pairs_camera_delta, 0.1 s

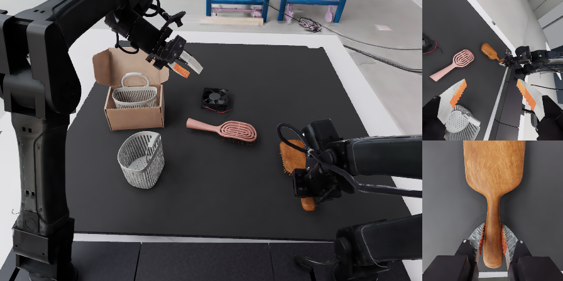R 239 132 716, 0 43 90, 100 4 -2, 28. L -53 -164 648, 78 50 37, 36 11 -93, 90. Camera 627, 2 -71 -70

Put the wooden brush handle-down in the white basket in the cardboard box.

R: position x=-12 y=-30 z=-15 rotation rx=+6.4 ry=-3.4 rz=-3.3 grip=-28 | L: position x=+0 y=+0 z=+0 rotation rx=+0.0 ry=+0.1 rz=-0.1
